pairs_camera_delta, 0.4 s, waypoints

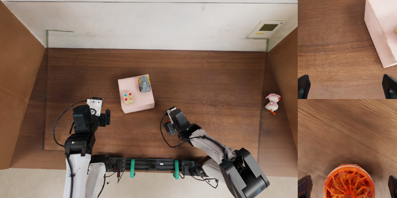R 137 136 879, -18 -5 98, 90 -42 14, 83. L -240 54 732, -4 -41 91, 99 11 9, 80. Camera 903, -1 -33 -94

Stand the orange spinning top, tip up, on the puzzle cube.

R: position x=+4 y=+7 z=+6 rotation rx=-1.1 ry=+1.0 rz=-0.3 grip=-39 | L: position x=+0 y=+0 z=+0 rotation rx=+0.0 ry=+0.1 rz=+0.0 grip=+1
